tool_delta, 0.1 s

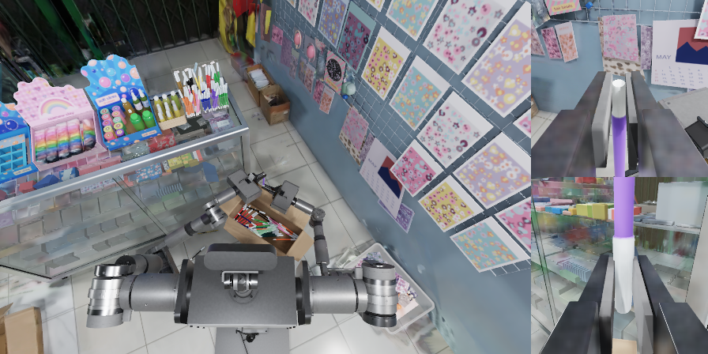R 27 1274 646, -88 0 48, 48 0 88, 8. L 15 1155 647, 74 25 62, 64 -1 -77, 6. Camera 1101, 2 88 48, 100 -2 0

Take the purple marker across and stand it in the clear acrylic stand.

R500500500500500500517 L500500500500500500494
